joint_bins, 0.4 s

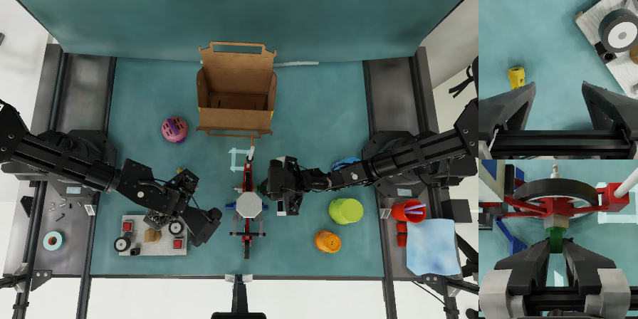R joints 17 5 47 92 -11 -78, -76 -77 52, 1 63 -78, 100 -2 0, 11. L joints -20 7 23 2 72 16, -105 172 94, 10 19 -98, -80 60 3, 50. Camera -152 -1 784, 21 0 -98, 0 -100 0

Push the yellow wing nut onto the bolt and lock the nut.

128 128 128 128 128 128 0 177 93 178 92 67 198 129
